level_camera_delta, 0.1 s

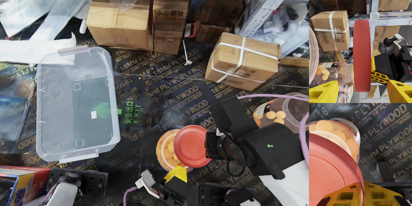R 180 523 7, 0 100 1, 99 1 -11, 2. L 75 533 -62, 48 1 88, 1 -100 0, 54. Camera 844, 0 96 27, 100 0 0

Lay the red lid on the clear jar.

R500500500500500500498 L510499508500501500501
